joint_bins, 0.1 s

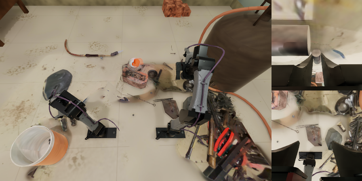R joints -11 85 111 -87 -6 -11, 276 -296 309, 50 0 -87, 2 -100 1, 87. L joints 59 101 57 -52 10 -56, 175 432 12, 9 -17 -98, 90 43 1, 20. Camera -193 19 944, 51 -1 -86, 0 -100 2

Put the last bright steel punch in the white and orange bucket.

128 128 128 128 128 128 255 128 125 132 122 128 128 0
